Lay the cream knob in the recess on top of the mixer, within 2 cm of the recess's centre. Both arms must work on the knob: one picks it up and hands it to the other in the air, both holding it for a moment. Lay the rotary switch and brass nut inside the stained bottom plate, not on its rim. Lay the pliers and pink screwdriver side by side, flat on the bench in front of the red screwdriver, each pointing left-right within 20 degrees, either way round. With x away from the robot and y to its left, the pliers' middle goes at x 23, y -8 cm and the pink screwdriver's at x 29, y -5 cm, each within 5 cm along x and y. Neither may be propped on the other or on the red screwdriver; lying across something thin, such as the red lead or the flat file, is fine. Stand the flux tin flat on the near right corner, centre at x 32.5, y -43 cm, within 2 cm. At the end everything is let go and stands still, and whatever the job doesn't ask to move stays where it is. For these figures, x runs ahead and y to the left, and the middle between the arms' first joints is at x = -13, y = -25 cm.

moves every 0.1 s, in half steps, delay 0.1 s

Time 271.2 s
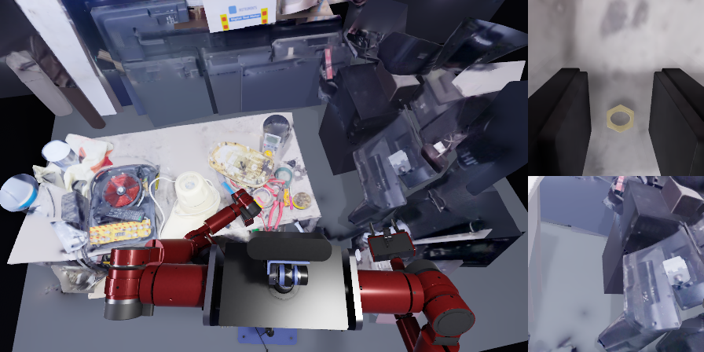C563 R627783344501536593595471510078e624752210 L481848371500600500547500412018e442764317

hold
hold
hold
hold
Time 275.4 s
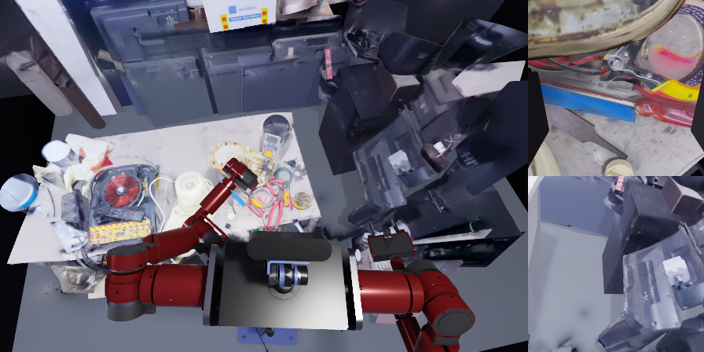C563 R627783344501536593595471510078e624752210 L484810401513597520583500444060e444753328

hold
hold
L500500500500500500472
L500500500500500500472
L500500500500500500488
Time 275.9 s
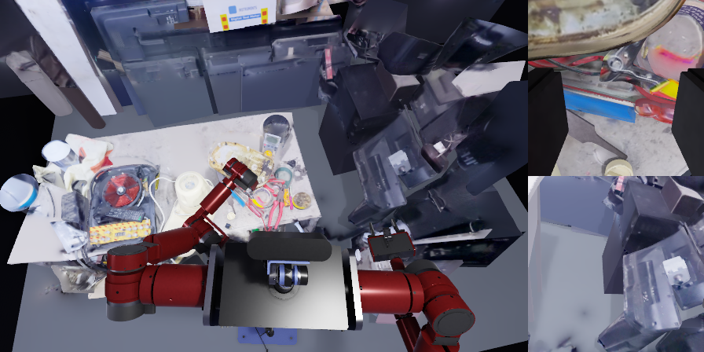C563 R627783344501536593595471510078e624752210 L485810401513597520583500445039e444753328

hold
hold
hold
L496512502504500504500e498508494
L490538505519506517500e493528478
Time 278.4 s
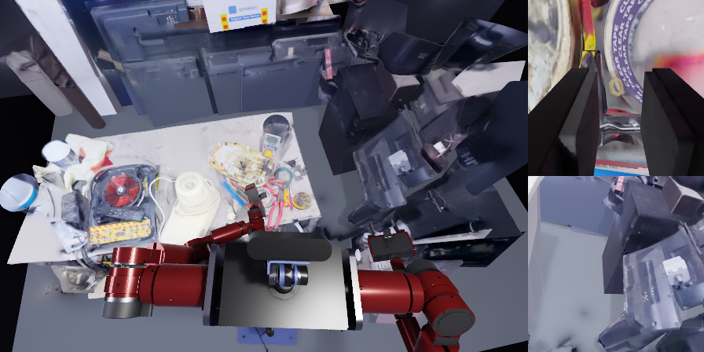C563 R627783344501536593595471510078e624752210 L496832396500578563535559427017e443768311

L502504504e512500491
L502504500
L502506502
L502506504502502502500
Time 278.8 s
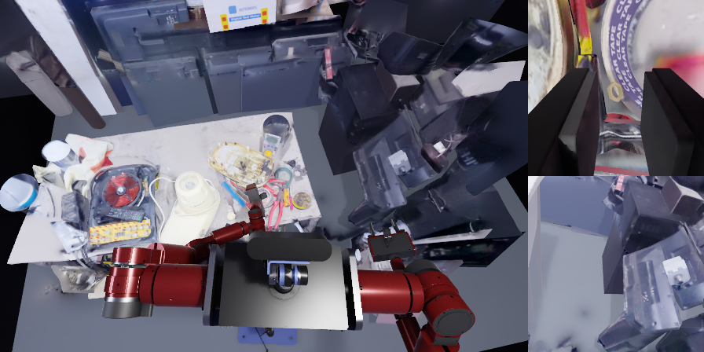C563 R627783344501536593595471510078e624752210 L497834397499577563532560427017e445767311

L500504506
L500504504
L502504504
L502502504
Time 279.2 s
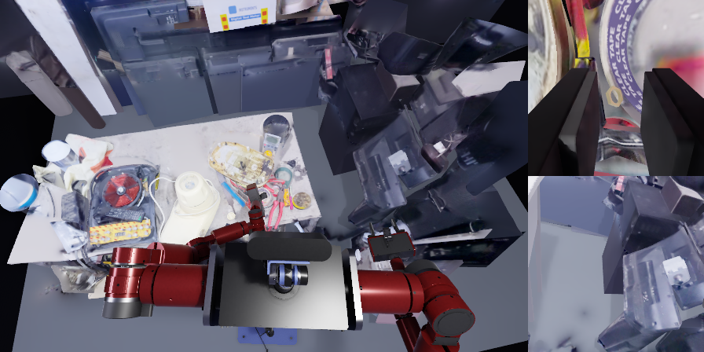C563 R627783344501536593595471510078e624752210 L497835397499577564530561427017e445766312

L500502502
L500502502
L500502504
L500504504
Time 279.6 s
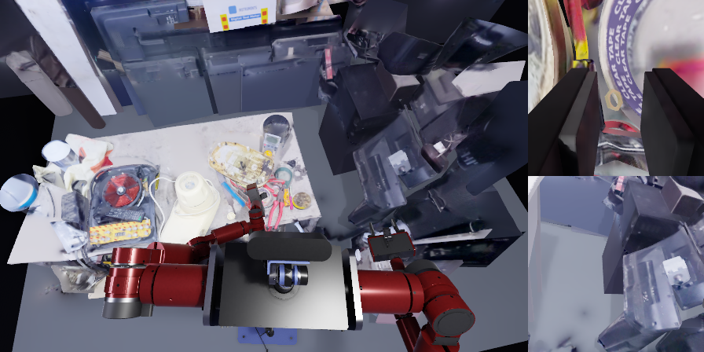C563 R627783344501536593595471510078e624752210 L497835398499577564530561427017e445766312

L500504504
L500502504
L500502504
L502502502
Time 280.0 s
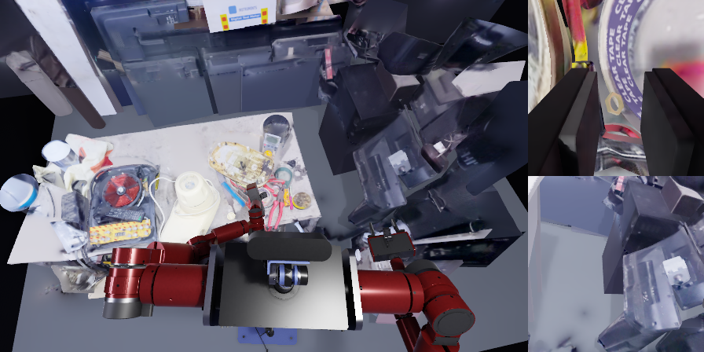C563 R627783344501536593595471510078e624752210 L497836399499577564530561427017e446765313

L502502502
L500502504
hold
hold
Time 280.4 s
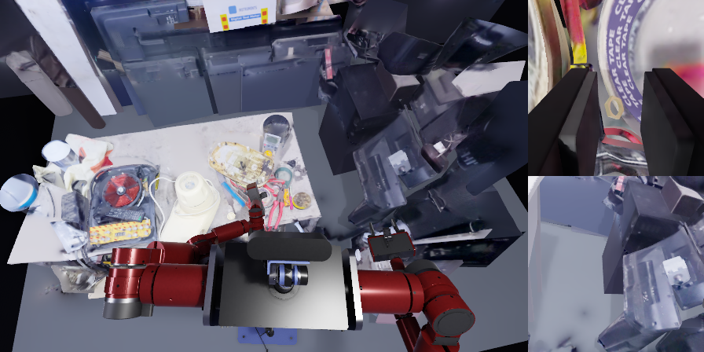C563 R627783344501536593595471510078e624752210 L497837399499577564530561427017e446765314

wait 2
L500502502
L500504504
L500504504
L502504504
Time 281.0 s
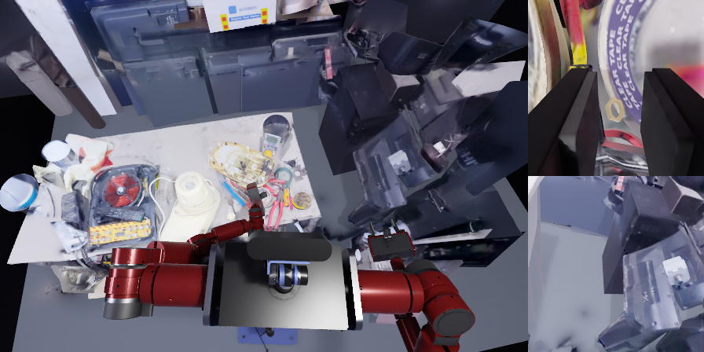C563 R627783344501536593595471510078e624752210 L497837400499577564531561427017e446764314

L502504504
L500502504
L500502502
L500504502
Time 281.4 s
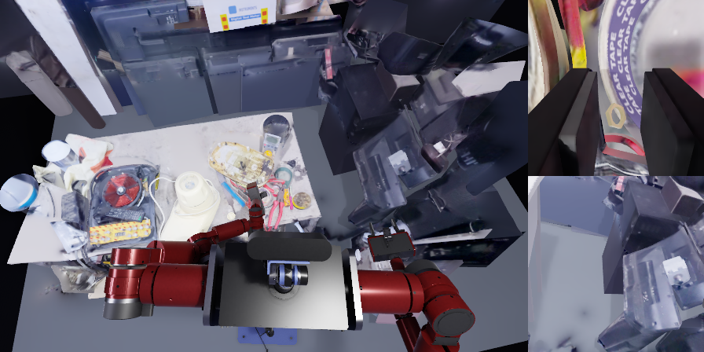C563 R627783344501536593595471510078e624752210 L497838400499577564531561427017e447763315

L500504504
L500504504
L500504502
L500504502
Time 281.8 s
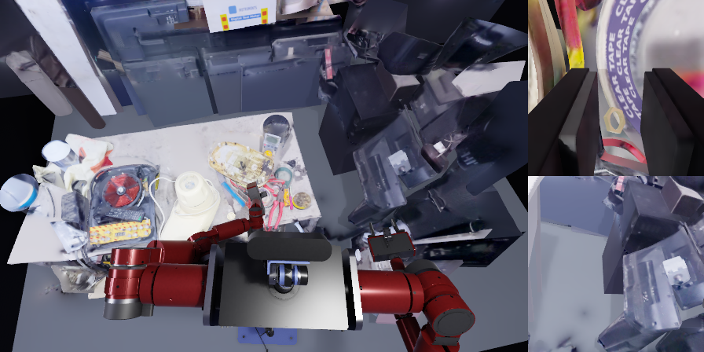C563 R627783344501536593595471510078e624752210 L497839401499577564531561427017e447762316

L500504504
L500502504
hold
L500502502
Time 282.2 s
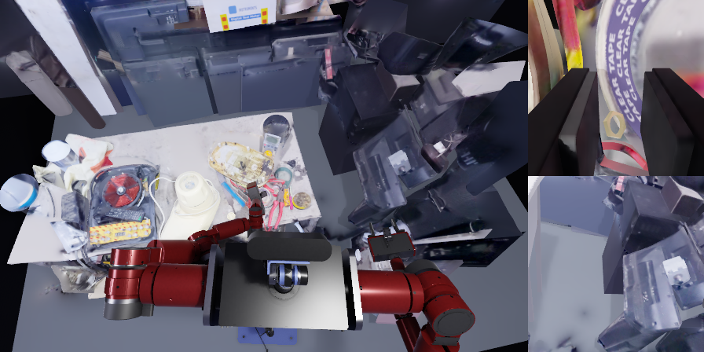C563 R627783344501536593595471510078e624752210 L497839402499577564531561427017e448762317

hold
hold
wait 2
L498500500
L498500500
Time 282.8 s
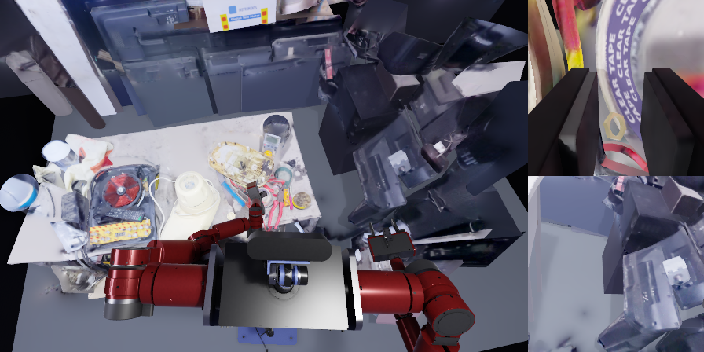C563 R627783344501536593595471510078e624752210 L497839402499577564531561427017e448761317

hold
L498502498
L498500500500500500495
L498500500500500500495
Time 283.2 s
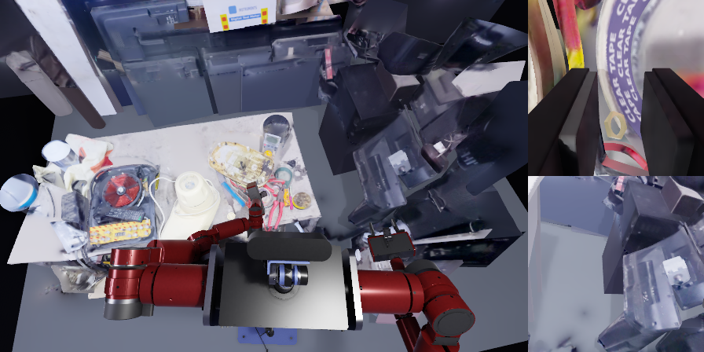C563 R627783344501536593595471510078e624752210 L497840402499577564531561427016e448762317

L500500500500500500495
L500500500500500500495
hold
hold
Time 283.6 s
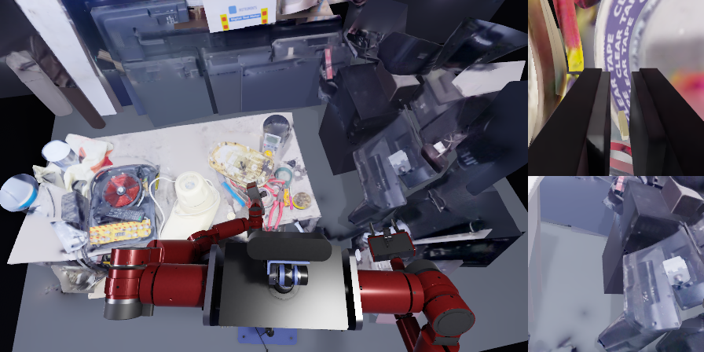C563 R627783344501536593595471510078e624752210 L497839402499577564531561427007e447762317

hold
hold
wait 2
L500500500500500500495
L500500500500500500495
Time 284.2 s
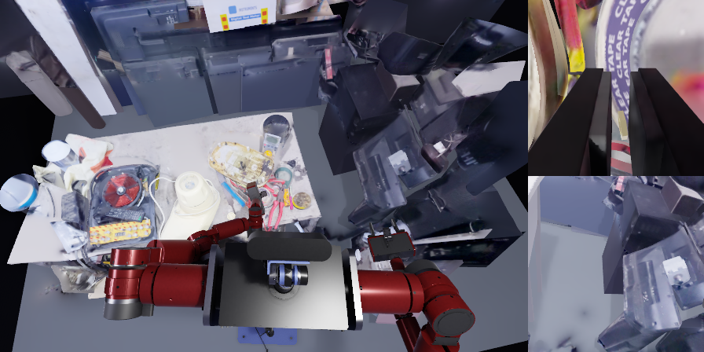C563 R627783344501536593595471510078e624752210 L497839402499577564531561427004e447762317

hold
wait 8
L500500500500500500506
L500500500500500500506
hold
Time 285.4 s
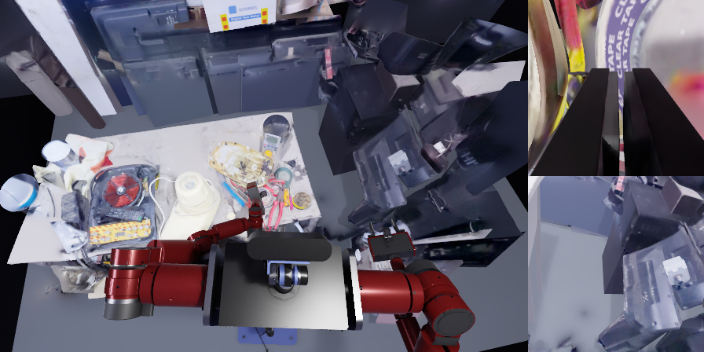C563 R627783344501536593595471510078e624752210 L497839402499577564531561427003e447762317

hold
hold
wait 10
L500500500500500500496
hold
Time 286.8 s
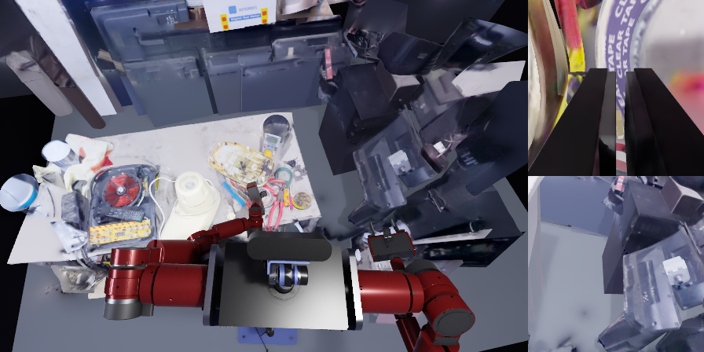C563 R627783344501536593595471510078e624752210 L497839402499577564531561427002e447762317

hold
hold
hold
L500500500500500500508
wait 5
L500498498
L500496496
L500492494
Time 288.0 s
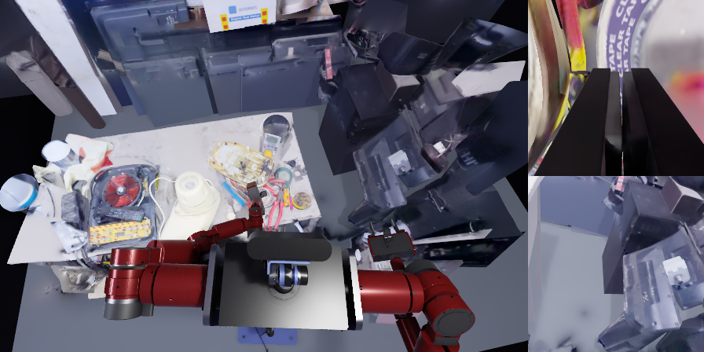C563 R627783344501536593595471510078e624752210 L497839402499577564531561427001e447762316

L500488492
L501488490
L500488492
L500486496
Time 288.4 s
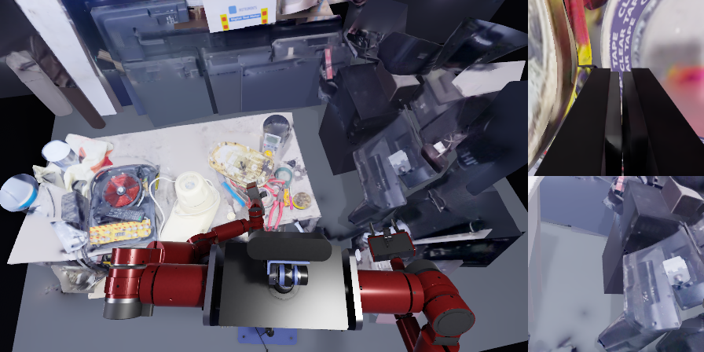C563 R627783344501536593595471510078e624752210 L497837400499577564531561427001e446764314

L500482498
L500482498
L500482498
L500482498
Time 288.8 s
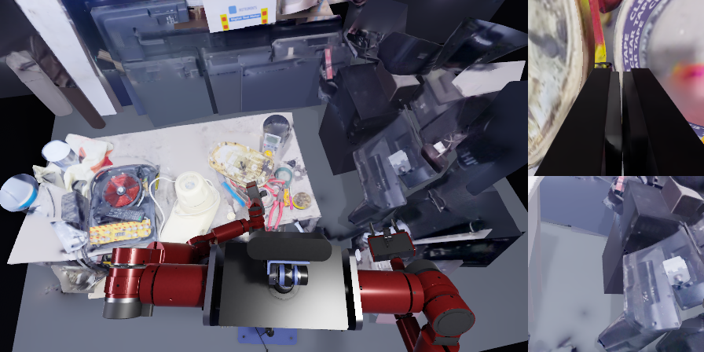C563 R627783344501536593595471510078e624752210 L497833400499577564531561427001e445765313

L500482498
L500490500
hold
hold
